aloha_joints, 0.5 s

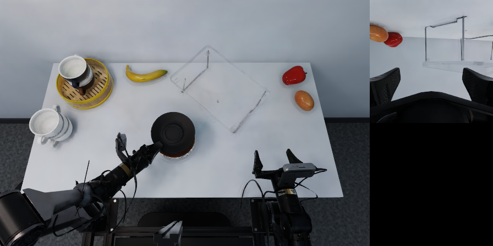R joints 1 1 3 2 19 -5, 180 -292 144, 95 2 -31, -4 100 -4, 100. L joints -45 75 -3 0 -51 -90, 211 91 130, 68 -66 -32, -23 23 -95, 3. Camera -6 -1 881, 37 0 -93, 0 -100 0
[-0.785, 1.316, -0.056, -0.006, -0.899, -1.567, 0.03, 0.024, 0.016, 0.045, 0.036, 0.329, -0.080, 1.00]

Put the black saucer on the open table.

[-0.871, 1.339, -0.108, -0.013, -0.862, -1.558, 0.00, 0.024, 0.016, 0.045, 0.036, 0.329, -0.080, 1.00]
